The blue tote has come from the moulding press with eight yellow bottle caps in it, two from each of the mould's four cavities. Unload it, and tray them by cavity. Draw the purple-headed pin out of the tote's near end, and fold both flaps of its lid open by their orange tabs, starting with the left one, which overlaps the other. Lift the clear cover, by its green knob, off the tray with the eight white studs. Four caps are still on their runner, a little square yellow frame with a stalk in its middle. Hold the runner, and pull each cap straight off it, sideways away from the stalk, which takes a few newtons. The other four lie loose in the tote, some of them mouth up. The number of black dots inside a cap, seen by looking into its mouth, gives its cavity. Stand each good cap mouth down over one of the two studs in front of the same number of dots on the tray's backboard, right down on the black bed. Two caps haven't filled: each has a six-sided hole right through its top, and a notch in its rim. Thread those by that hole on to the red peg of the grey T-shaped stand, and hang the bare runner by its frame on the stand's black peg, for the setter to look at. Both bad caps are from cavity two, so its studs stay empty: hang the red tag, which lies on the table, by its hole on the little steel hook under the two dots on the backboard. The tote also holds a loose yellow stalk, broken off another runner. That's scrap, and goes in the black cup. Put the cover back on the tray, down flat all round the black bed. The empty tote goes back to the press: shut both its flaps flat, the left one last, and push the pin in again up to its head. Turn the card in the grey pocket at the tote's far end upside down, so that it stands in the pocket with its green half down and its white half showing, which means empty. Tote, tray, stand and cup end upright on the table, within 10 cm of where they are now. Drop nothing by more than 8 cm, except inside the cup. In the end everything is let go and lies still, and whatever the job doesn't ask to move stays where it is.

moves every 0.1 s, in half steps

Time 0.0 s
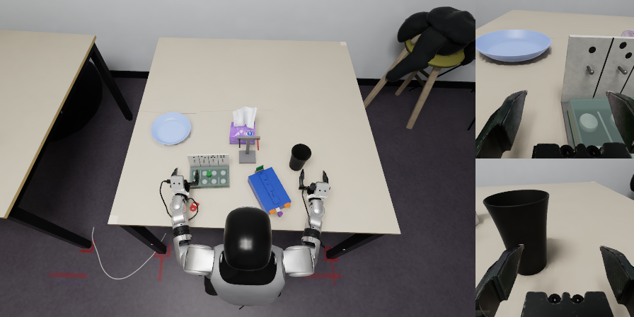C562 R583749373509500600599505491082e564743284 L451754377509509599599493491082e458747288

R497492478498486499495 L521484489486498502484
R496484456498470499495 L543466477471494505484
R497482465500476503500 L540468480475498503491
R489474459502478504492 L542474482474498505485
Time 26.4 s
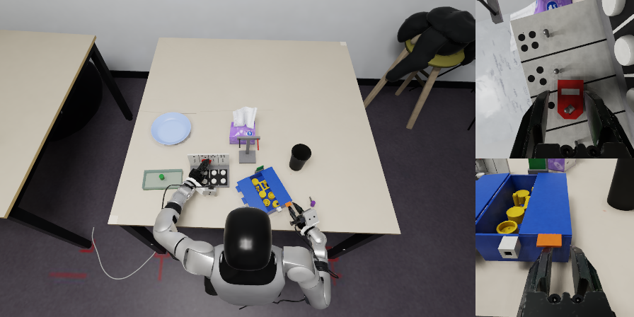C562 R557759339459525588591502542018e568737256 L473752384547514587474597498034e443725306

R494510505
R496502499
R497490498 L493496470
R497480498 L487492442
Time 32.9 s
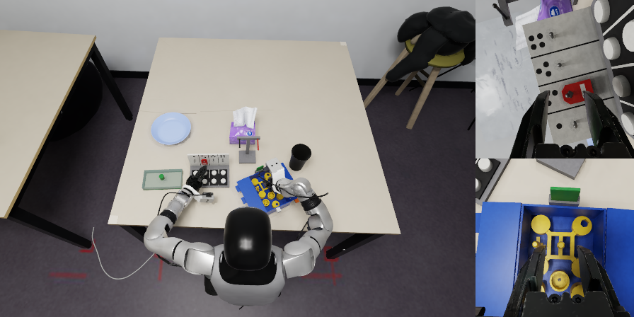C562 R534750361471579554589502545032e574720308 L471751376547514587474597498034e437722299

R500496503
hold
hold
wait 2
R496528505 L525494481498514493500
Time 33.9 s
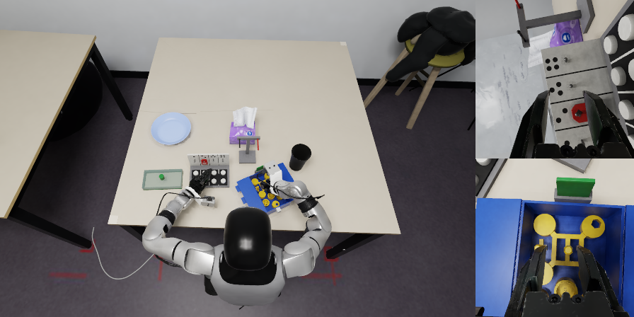C562 R532758361468579552589506546030e573723307 L478748370561510578482598501034e436721298

R510542510505504494500 L544490463497526485500
R510522510505502494471 L546490460497528485505
R511508509505502494471 L554486456496532482505
R511506506503502492485 L546488462497528485500
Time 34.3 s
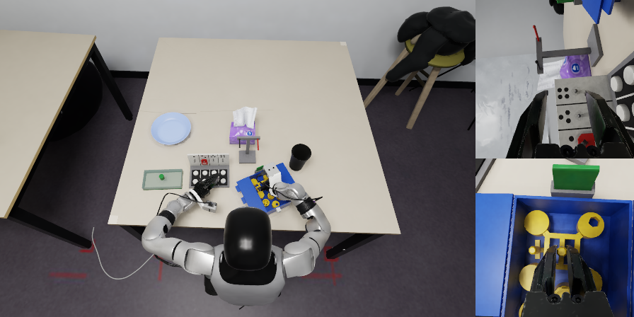C562 R532761362468579553589506545009e572725306 L486745363574505567492600501038e436721298

R509506504502502494491 L548486461498530483500
R510504503502502494491 L557484453497534480500
R510504503502502494491 L544490463498526486500
R509504502 L545490461497528485500
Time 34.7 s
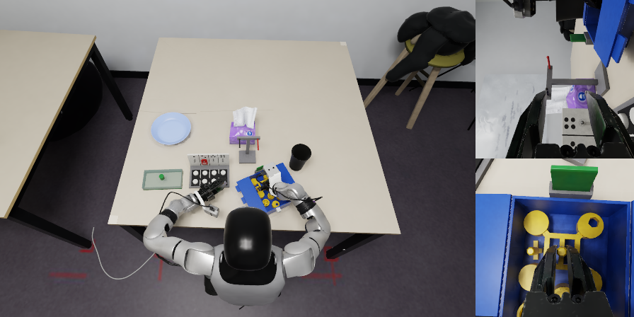C562 R532761362469579554589504545009e572725306 L493743357584498554502600501038e437721299

R506504499 L555484454496534482500
R506504499 L544490463495528486500
R504480498 L543490460497528485506
R504458498 L551488453496532482506
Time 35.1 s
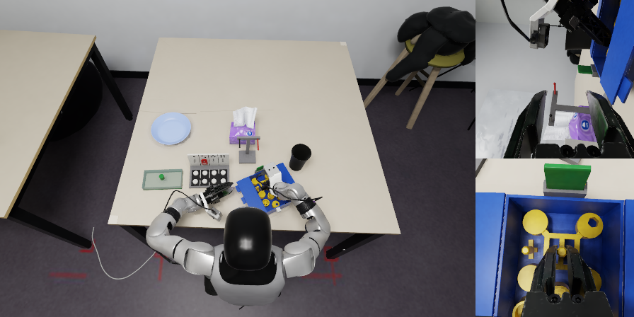C562 R535761363473580554590500544009e572724307 L501740350592490539511599499042e439723301

R495458496 L544490463498526486500
R485436496501496511492 L520496480499514494500
R485420496503494515491 L505502494
R485416496504492518492 L505500496
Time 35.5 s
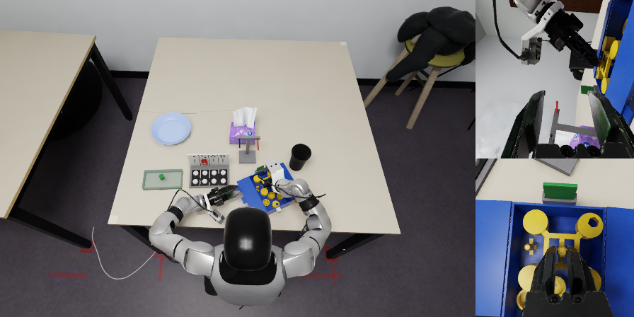C562 R536752363473579555590500544009e573722307 L505739347594486531515599497043e440724303

R487430490508488529492 L504500498
R489440484512484540492 L505500496
R485440481515480549491 L504500498
R485436486516480548491
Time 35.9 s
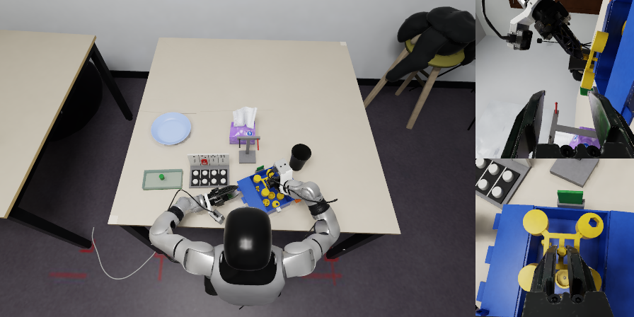C562 R535745359453570554584517551009e579720303 L505739347594486530515599497043e440724303

R489428494513482548492
R488426493506480548491
R489424494499480547492
R491426496493480545492
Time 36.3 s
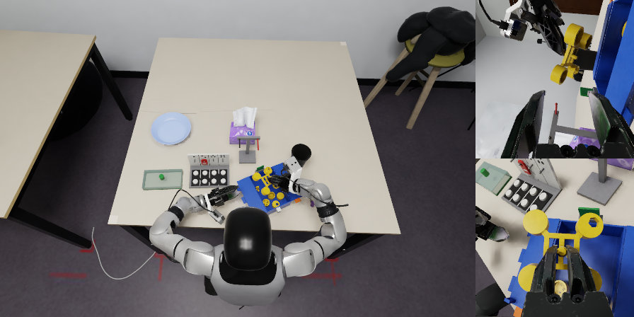C562 R534735357431555548571537560009e582718300 L505739347594486530515599497043e440724303

R486428492489478544492
R483430489484476543492
R483438487480476540492
R479446484476474537492
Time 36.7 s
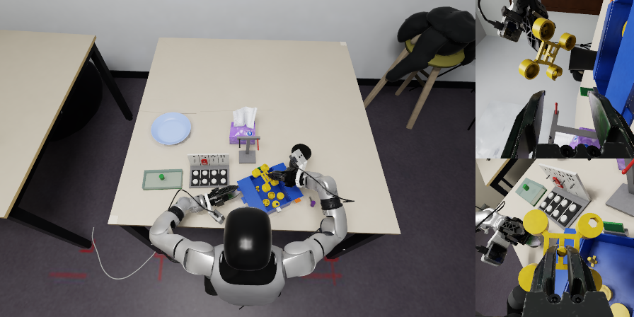C562 R532726356416542533553557563009e581714303 L505739347594486530515599497043e440724303

R478458483473474535492
R478464486472476534492
R484478491480484523492
R488484493482486517492
